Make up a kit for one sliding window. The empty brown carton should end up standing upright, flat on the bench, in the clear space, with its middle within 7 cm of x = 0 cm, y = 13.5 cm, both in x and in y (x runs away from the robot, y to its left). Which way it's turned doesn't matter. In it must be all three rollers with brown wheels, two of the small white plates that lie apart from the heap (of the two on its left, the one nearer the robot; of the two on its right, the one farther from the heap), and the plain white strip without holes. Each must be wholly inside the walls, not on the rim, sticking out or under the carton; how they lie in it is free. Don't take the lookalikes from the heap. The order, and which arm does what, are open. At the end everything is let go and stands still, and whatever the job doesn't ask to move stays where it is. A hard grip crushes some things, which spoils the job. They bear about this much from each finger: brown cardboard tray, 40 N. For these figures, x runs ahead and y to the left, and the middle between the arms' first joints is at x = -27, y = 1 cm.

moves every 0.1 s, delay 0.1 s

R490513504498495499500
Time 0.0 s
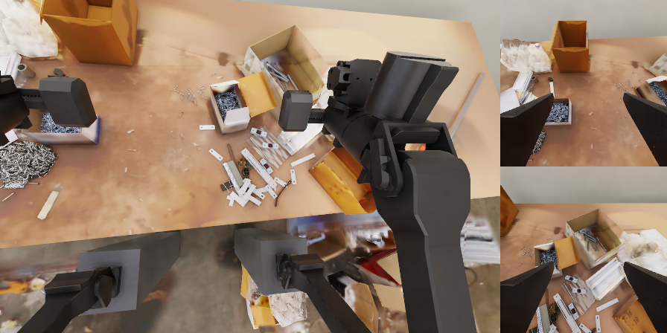C574 R548589310496565576600499506086 L434588305498563577600500503086

R463549510491482496500
R431591507484466492500
R412620489481454490500
R414624465481452491500
R432605450484458493500
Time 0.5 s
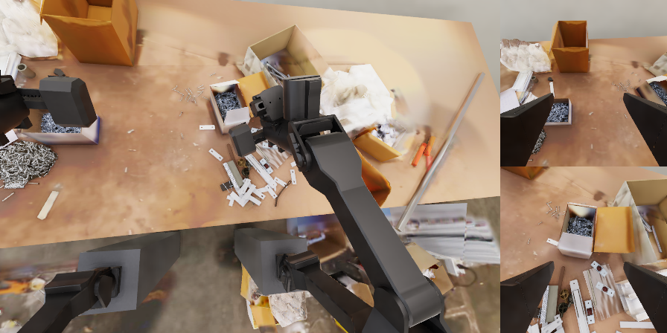C574 R520627309472581552585496553086 L434588305498563577600500503086

R460566458490472495500
R485526481497488498500
R497504498
hold
hold
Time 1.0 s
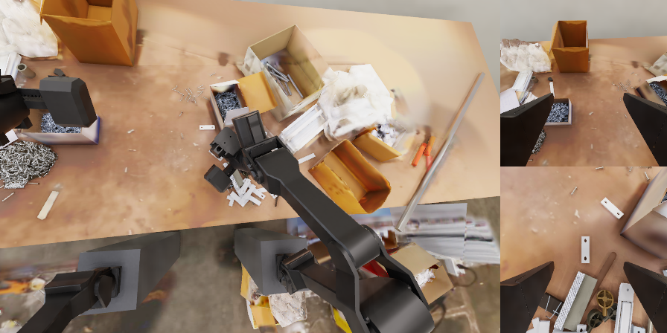C574 R506650296463588530563500578086 L434588305498563577600500503086

hold
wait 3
R498503501500500500460
R496506501500500500460
R497505502500500500460
R498505501500500500474
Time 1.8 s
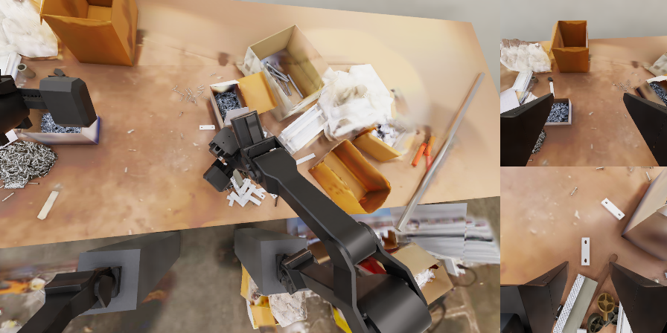C574 R505651296462588531563500578038 L434588305498563577600500503086

R497505502501500500495
R497505502
R497504502
R497504501
R497504502
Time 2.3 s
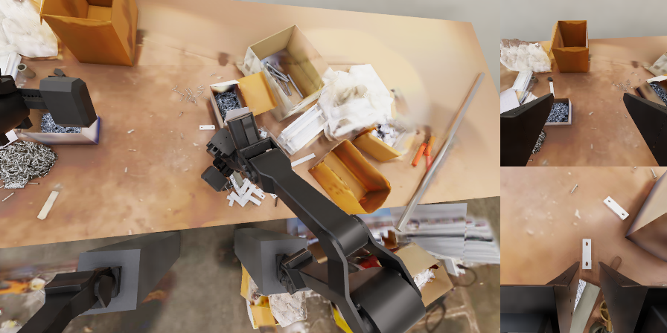C574 R504654297463587531563499578022 L434588305498563577600500503086

R497504501
R498503501
R499502501
R498503501
R498504501
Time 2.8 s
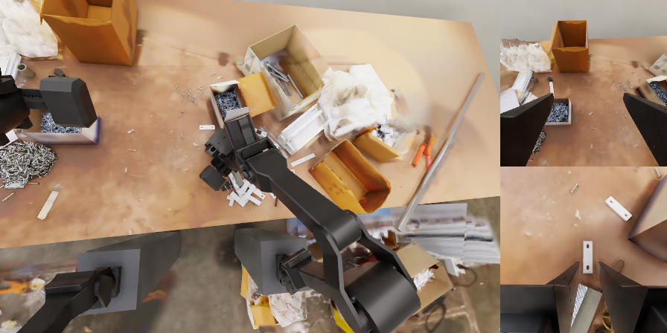C574 R503655297463587531563499578022 L434588305498563577600500503086

R498504501
R498503501
R498503501
R497502502
R497502502
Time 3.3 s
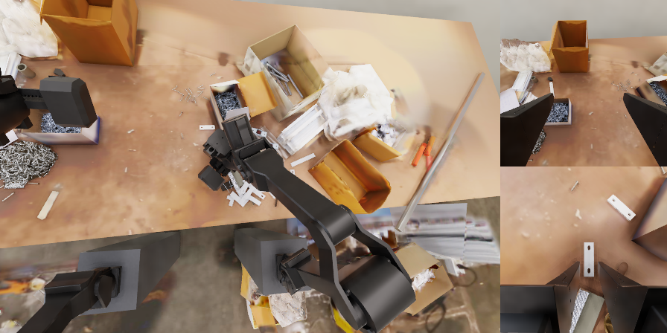C574 R502657297463588531563499578022 L434588305498563577600500503086

R498501502
hold
hold
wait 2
R500502500
R500504500
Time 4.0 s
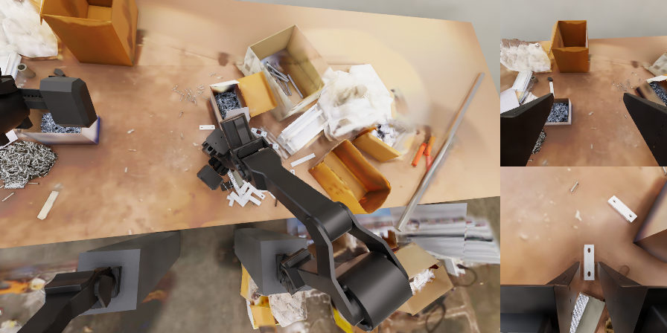C574 R501658298463587531563499578022 L434588305498563577600500503086

R500503500
R500503500
R500502500
R500502500
R500500500
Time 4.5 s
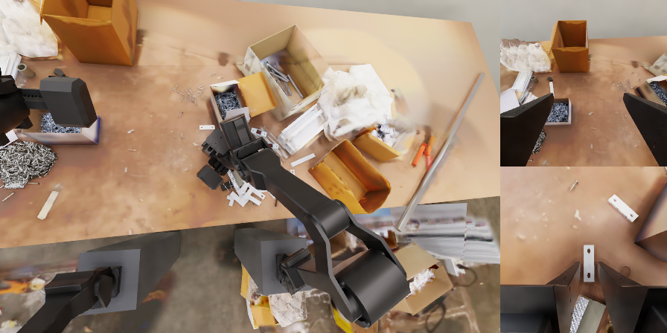C574 R501659298463587531563499578022 L434588305498563577600500503086

hold
hold
hold
R500501500500500500487
R500501499500500500487
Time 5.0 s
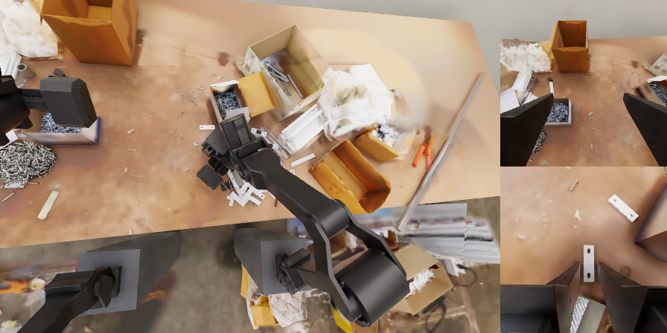C574 R501659298463587531563499578017 L434588305498563577600500503086

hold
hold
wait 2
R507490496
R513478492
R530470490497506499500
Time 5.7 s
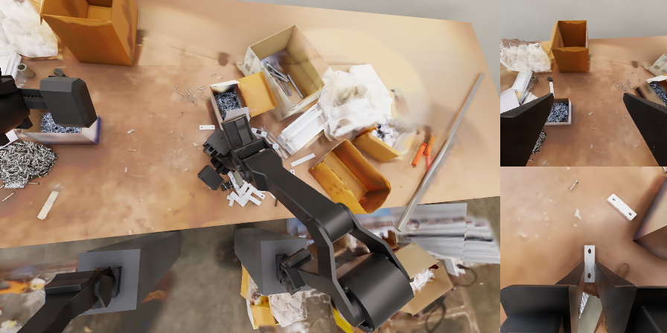C574 R503656297463588531563499578010 L434588305498563577600500503086

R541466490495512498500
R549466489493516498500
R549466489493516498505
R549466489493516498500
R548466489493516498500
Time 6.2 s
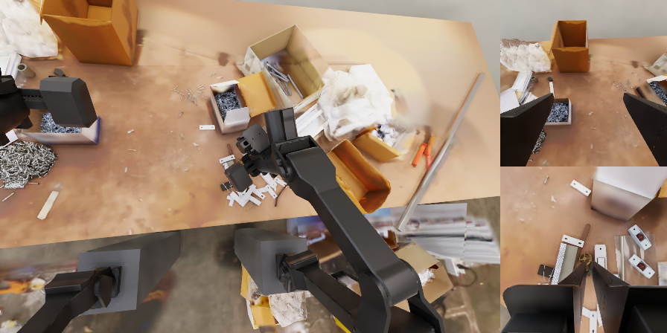C574 R524640292473592529579504562007 L434588305498563577600500503086

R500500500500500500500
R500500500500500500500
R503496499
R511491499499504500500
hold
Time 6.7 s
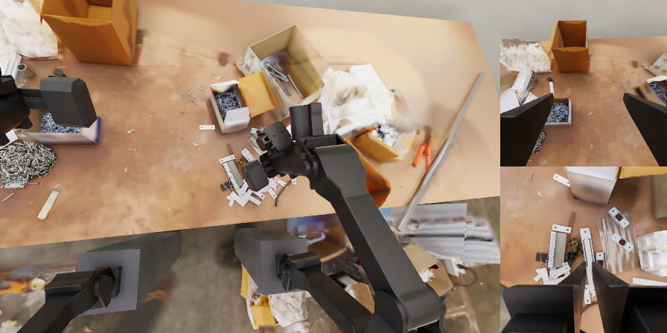C574 R532635290476593527584505554007 L434588305498563577600500503086

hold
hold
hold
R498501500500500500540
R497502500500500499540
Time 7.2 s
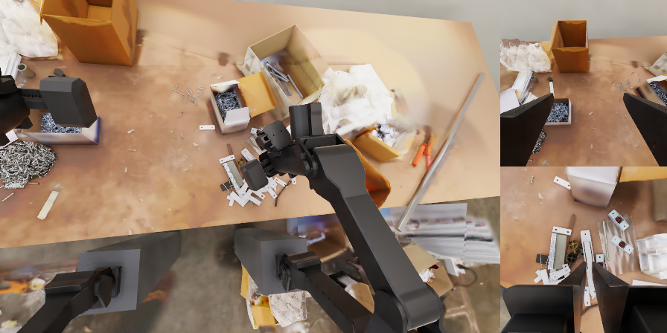C574 R532635290476593528584505555014 L434588305498563577600500503086

R496503501499501499535
R497503501499501499514
R497503501499501500505
R498501501
hold
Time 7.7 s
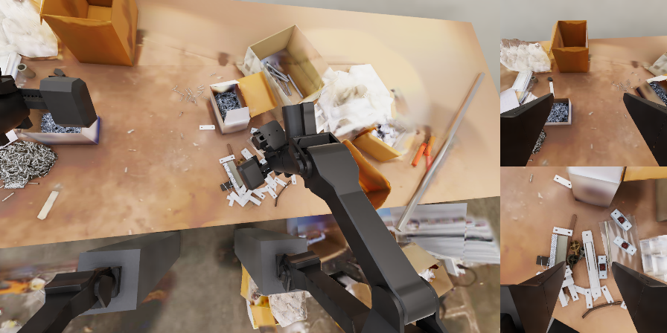C574 R530636291477594527584505554056 L434588305498563577600500503086

hold
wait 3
R496503502499501499500
R485512506495504498500
R472522511491508495500
R462531511490511493500
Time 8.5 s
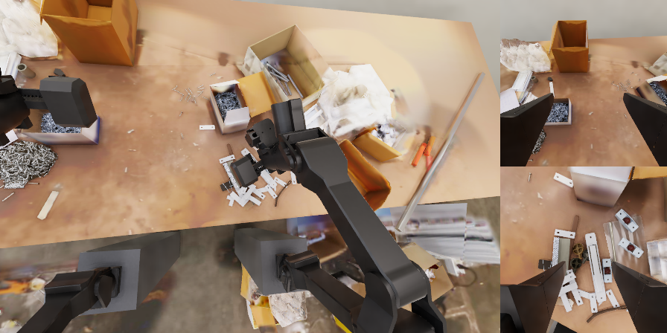C574 R526639292480595523586506551056 L434588305498563577600500503086

R458536508491511492500
R462534504494509492500
R475523501497506494500
R489510500499503497500
R499502501
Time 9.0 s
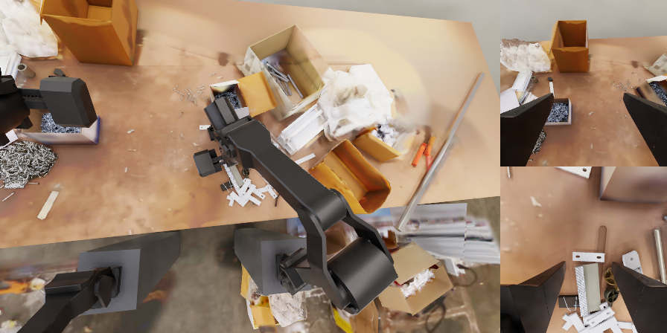C574 R509654295494599514593500537056 L434588305498563577600500503086

hold
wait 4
R500505502498501500500
R501514503494503498500
R501517503493503498500
R501509502496502499500
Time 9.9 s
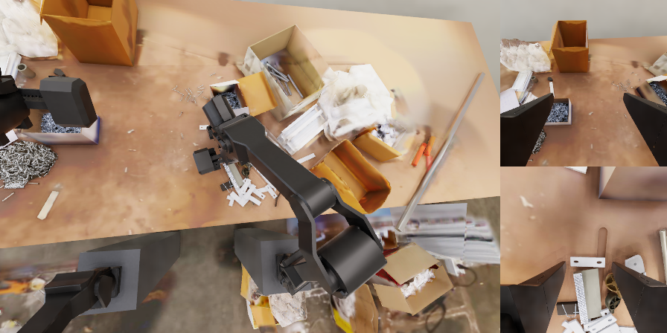C574 R510657296497599510594499535056 L434588305498563577600500503086

R499502501
hold
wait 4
R500501499
R500502500
R501504499
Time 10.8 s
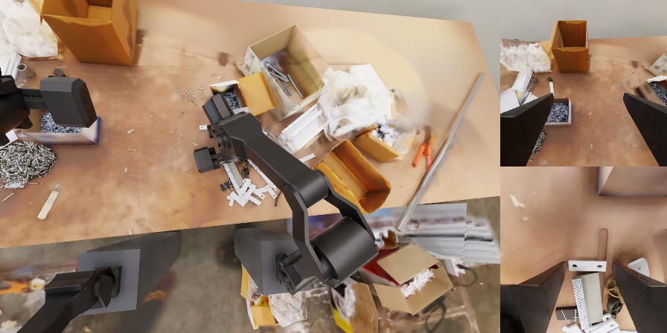C574 R510659296497600507594500533056 L434588305498563577600500503086

R500503499
R500503499
R500500500
R500500500
hold
hold
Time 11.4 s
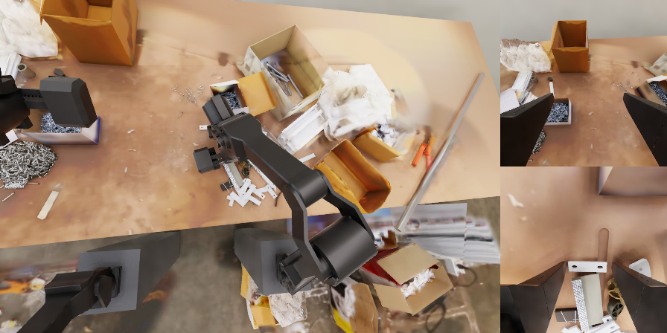C574 R510659296497600507594500533056 L434588305498563577600500503086

R500500500500500500483
R500500500500500500483
R501501500500500500494
hold
hold
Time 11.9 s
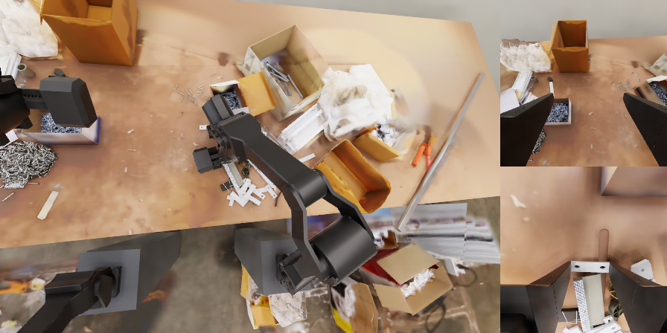C574 R509659296497600507594501534043 L434588305498563577600500503086

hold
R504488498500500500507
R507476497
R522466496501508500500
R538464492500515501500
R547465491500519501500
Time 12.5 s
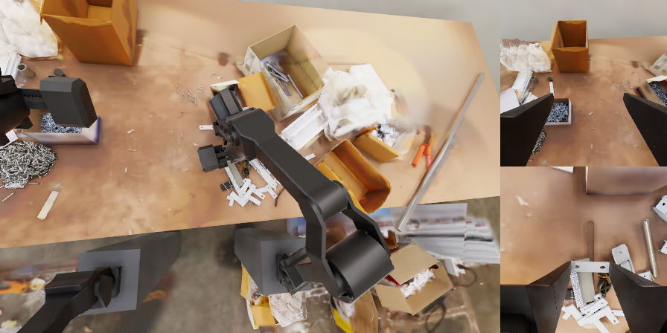C574 R515650294497600508596500527043 L434588305498563577600500503086

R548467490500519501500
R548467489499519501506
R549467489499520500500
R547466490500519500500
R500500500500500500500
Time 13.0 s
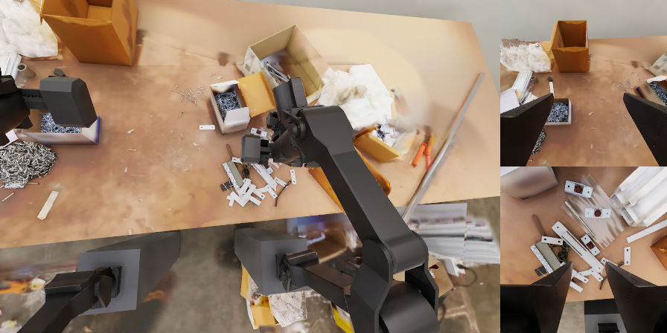C574 R539633290499600507600501494040 L434588305498563577600500503086

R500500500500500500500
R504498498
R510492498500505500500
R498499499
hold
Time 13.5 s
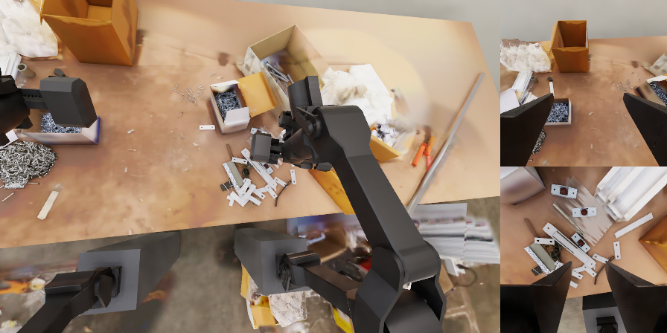C574 R542631289500600507599500490040 L434588305498563577600500503086

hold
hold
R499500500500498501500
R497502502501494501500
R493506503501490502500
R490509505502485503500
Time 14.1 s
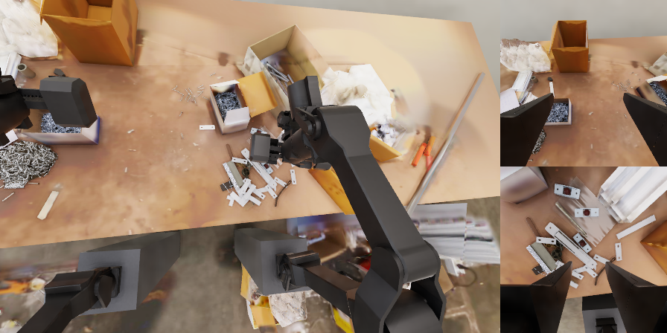C574 R541632290499600507600502494040 L434588305498563577600500503086

R487512506502480504500
R484513507503476504500
R482515506504473504500
R481516506505471504500
R480517506506469505500
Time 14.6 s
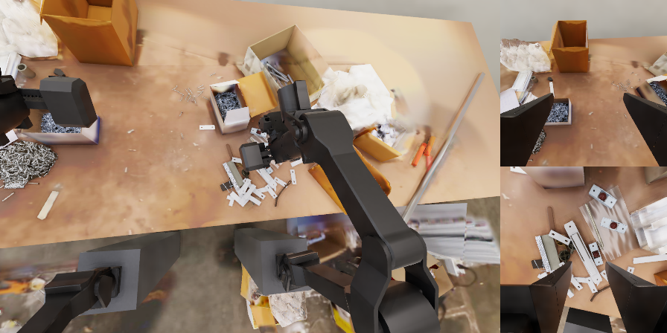C574 R534638293489599510594508532040 L434588305498563577600500503086

R480517506506468505500
R479516505507468505500
R480515504508469504500
R480513503509470504500
R482513501509473504500
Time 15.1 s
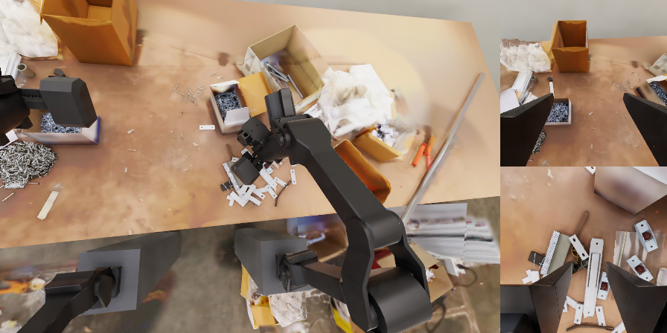C574 R524646295474596511563508577040 L434588305498563577600500503086

R484512500508475504500
R487510500507478503500
R489508500506483503500
R492506499505487502500
R495504500503492501500
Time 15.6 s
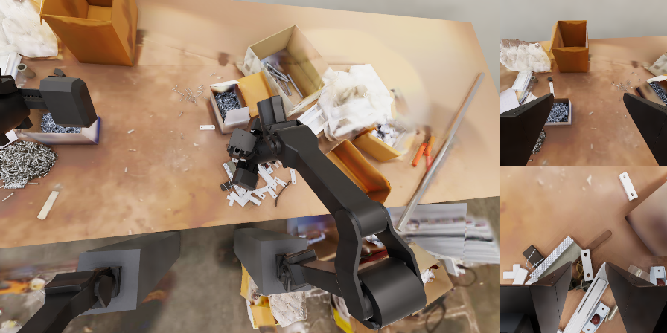C574 R518651295464593511530500595040 L434588305498563577600500503086

R498501500501497501500
hold
hold
hold
hold
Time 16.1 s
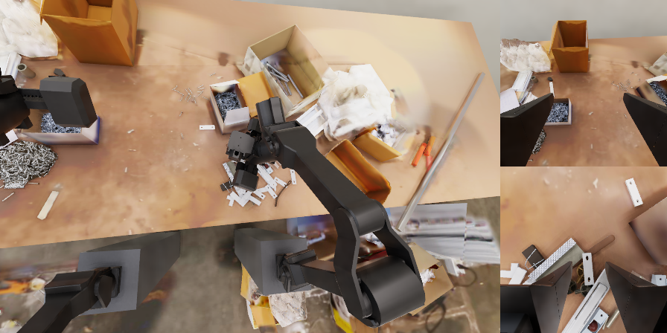C574 R517652295462592511525499597040 L434588305498563577600500503086

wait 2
R499502500501499500482
R497505500501499500482
R497505500500499500495
R498504500499499500505
R498503500
R498504500500499501500
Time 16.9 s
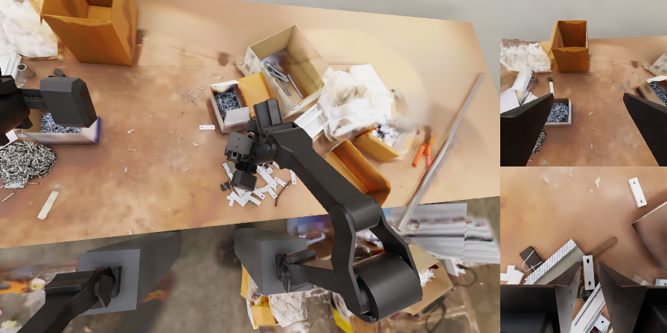C574 R516654295462592510524499597021 L434588305498563577600500503086

R499504500
R498504499
R498504500
R498505501
R498505501
